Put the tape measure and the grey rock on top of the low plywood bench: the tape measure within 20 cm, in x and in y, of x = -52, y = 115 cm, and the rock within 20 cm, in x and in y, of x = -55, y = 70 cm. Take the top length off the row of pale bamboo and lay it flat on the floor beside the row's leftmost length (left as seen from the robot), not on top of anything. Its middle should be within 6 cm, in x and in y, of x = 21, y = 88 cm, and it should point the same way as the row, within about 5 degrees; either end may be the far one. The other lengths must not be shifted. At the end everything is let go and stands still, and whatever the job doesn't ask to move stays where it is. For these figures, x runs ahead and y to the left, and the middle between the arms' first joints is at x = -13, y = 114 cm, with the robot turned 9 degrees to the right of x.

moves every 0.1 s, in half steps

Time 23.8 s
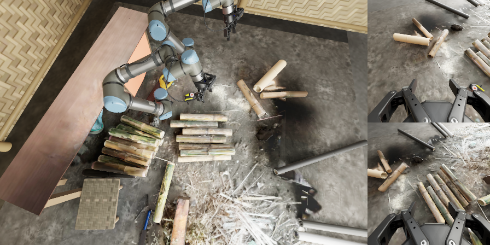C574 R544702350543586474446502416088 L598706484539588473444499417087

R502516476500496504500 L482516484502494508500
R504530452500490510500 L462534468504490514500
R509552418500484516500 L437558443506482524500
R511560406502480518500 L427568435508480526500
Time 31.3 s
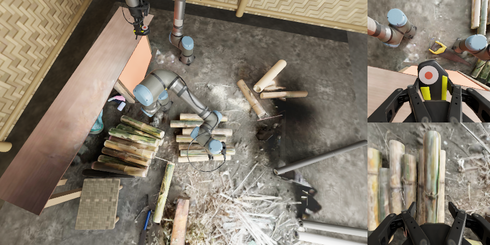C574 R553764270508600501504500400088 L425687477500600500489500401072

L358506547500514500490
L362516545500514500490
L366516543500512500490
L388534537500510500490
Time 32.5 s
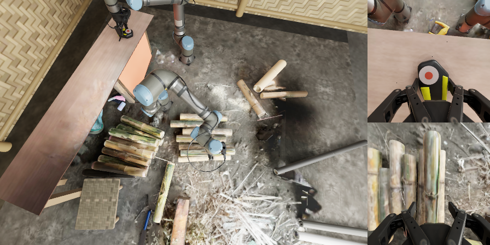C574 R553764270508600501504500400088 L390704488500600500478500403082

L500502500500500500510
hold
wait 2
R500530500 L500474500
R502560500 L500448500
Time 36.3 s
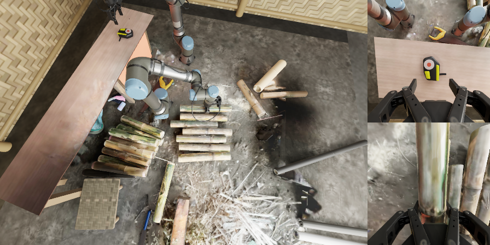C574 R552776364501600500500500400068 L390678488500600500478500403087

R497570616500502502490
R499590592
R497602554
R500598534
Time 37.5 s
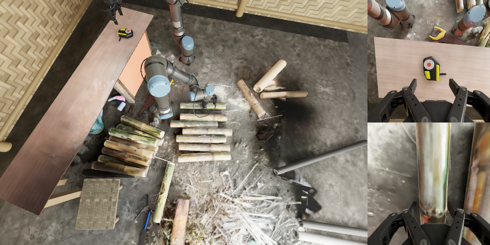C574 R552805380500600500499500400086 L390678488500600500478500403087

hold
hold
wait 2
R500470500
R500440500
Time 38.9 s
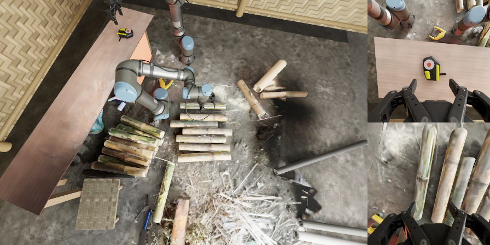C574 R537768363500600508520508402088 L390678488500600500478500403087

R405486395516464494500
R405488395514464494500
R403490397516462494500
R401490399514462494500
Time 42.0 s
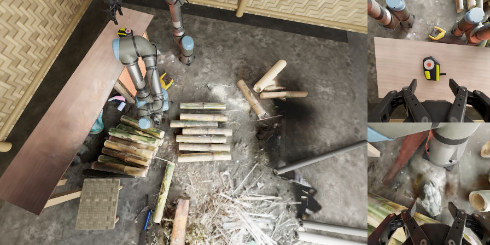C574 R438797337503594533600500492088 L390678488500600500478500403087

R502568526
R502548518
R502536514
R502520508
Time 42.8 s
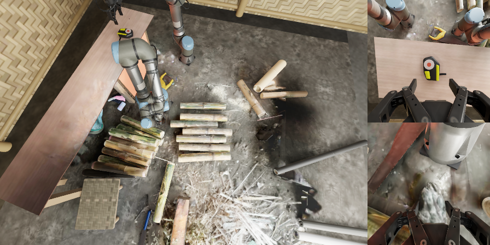C574 R438807341503594534600500492068 L390678488500600500478500403087

R500500500500500500460
R500500500500500500460
R502500500500500500460
R500500502500500500460
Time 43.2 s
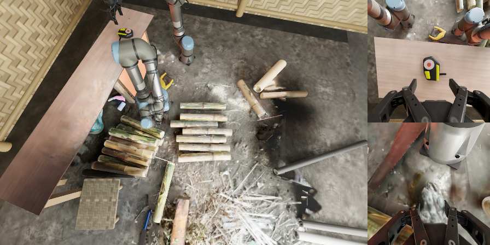C574 R438807341503594534600500492062 L390678488500600500478500403087

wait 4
R500470490
R498442478
R496400464
R492384460
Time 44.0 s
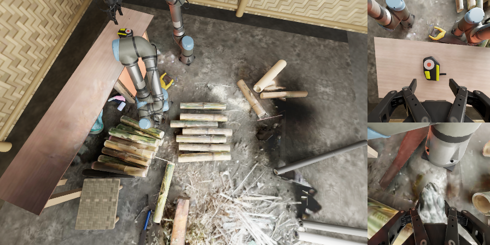C574 R438795337503594535600500492062 L390678488500600500478500403087

R486362460
R482358466
R474354478
R468354484
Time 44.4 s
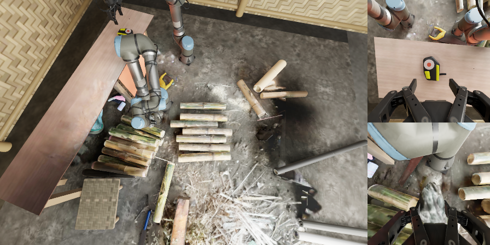C574 R434770332503594534600500492062 L390678488500600500478500403087

R462354494
R458354498
R458356502
R456356502
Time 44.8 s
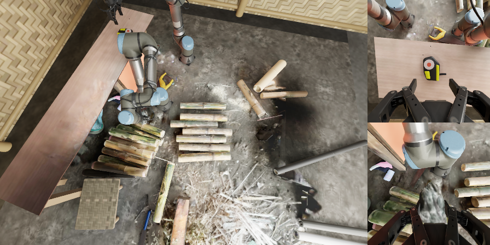C574 R427743331503594534600500492062 L390678488500600500478500403087

R458356502
R456356502
R456358506
R452360508
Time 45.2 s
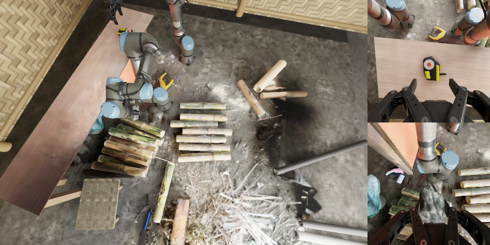C574 R419717332503594534600500492062 L390678488500600500478500403087

R444364519
R436368527
R423384549
R415396561
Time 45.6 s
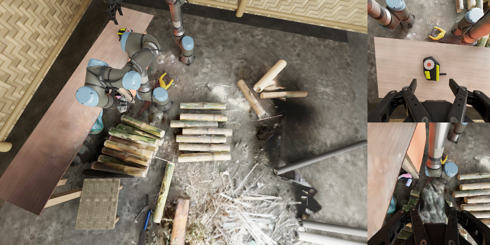C574 R407695338503594534600500492062 L390678488500600500478500403087

R405426583
R401444591
R399474605
R399488607
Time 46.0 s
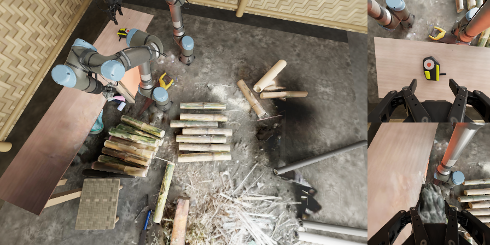C574 R389685355503594534600500492062 L390678488500600500478500403087

R401504613
R401510613
R405516609
R409520605
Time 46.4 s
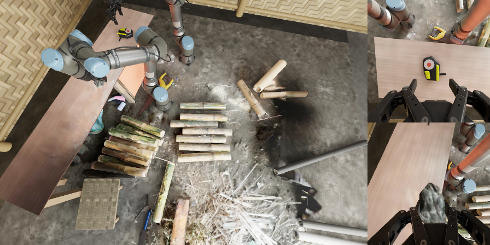C574 R371687375503594534600500492062 L390678488500600500478500403087

R425536587
R439550571
R466560540
R480560522
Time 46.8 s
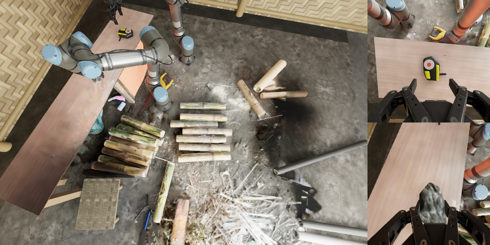C574 R362696387503594534600500491062 L390678488500600500478500403087

R496546506
R498532504
R500516502500500500526
R500512502500500500526
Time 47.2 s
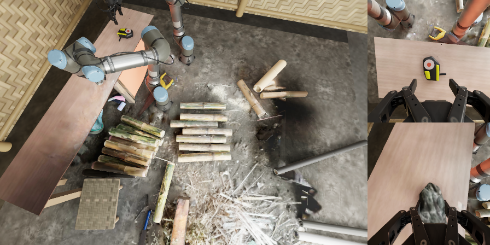C574 R361702387503594534600500492065 L390678488500600500478500403087

R500504502500500500526
R500502500500500500521
R500500500500500500509
hold
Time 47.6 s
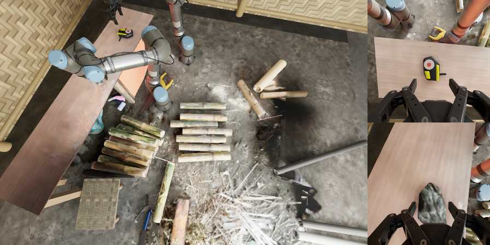C574 R361702387503594534600500492088 L390678488500600500478500403087

hold
R498474492
R498450484
R498420478
R498414480
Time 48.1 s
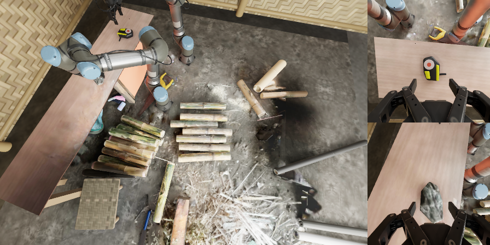C574 R361693385503594534600500492088 L390678488500600500478500403087

R498414486
R498422492
R500438496
R500448496
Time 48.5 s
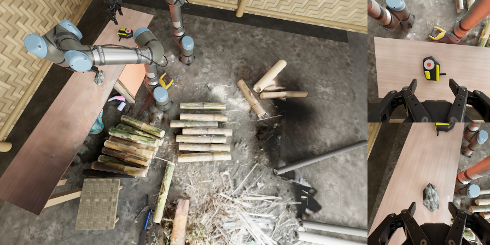C574 R361679383503594534600500492088 L390678488500600500478500403087

R500472496
R500488498
hold
hold
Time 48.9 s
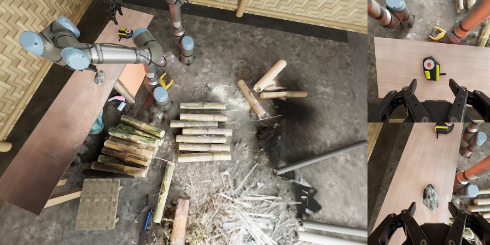C574 R361677383503594534600500492088 L390678488500600500478500403087

hold
hold
hold
hold
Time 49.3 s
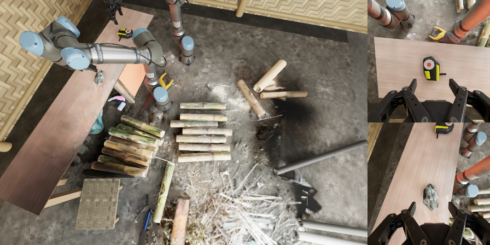C574 R361677383503594534600500492088 L390678488500600500478500403087

hold
hold
hold
hold
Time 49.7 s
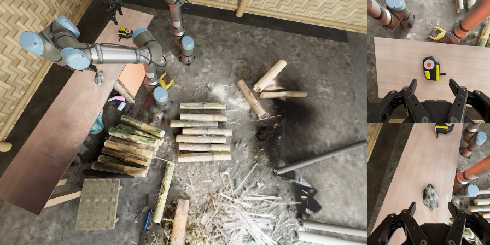C574 R361677383503594534600500492088 L390678488500600500478500403087

hold
hold
hold
hold
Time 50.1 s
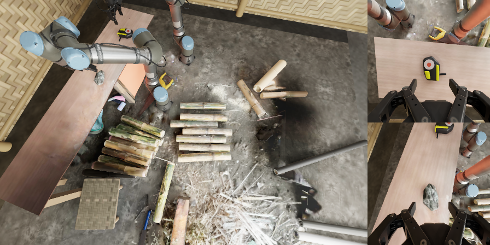C574 R361677383503594534600500492088 L390678488500600500478500403087

done
